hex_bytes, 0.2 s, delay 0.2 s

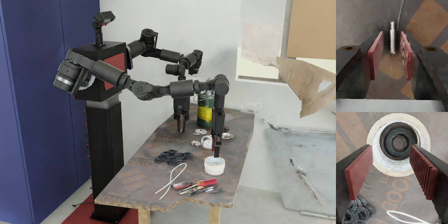R 224 749 1502, 0 99 11, 6 11 -99, 45. L 81 829 1977, 0 100 0, -93 0 37, 21. Camera 849, 0 34 94, 100 0 0

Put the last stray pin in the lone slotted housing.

80080080080080080076E80D8068108038057F7FFF
